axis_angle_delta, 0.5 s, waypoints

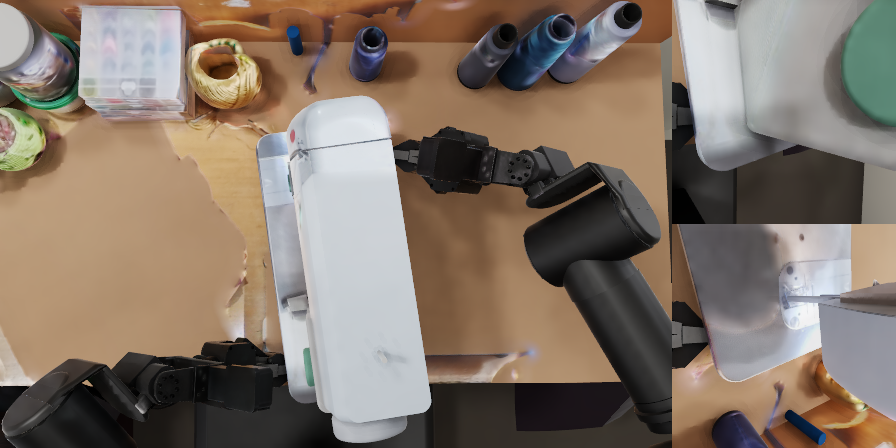R 457 -126 60, 23 64 -73, 97 -14 18, 0. L 158 41 49, -7 -70 -71, -100 3 7, 0. Camera 310 0 854, 6 -4 -100, -1 -100 4

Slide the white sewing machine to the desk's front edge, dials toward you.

right position: 0.8 2.7 1.3; rotation: 0.28 -0.52 0.81 8.9
left position: -0.2 -2.1 2.2; rotation: -0.65 0.35 0.68 6.9
